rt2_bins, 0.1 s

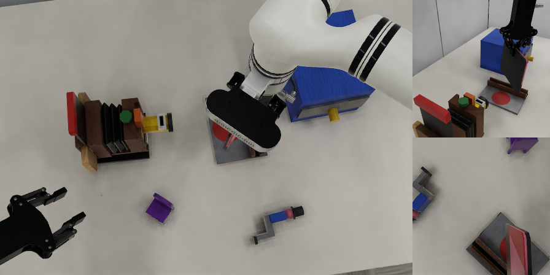R 410 -83 158, 4 5 -100, 67 74 6, 7. L 283 205 210, 42 -70 -58, -86 -51 0, 38. Camera 168 24 921, 26 -4 -97, -14 -99 0

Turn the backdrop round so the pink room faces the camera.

0 127 129 129 129 128 114 255 128 128 128 128 128 128 91
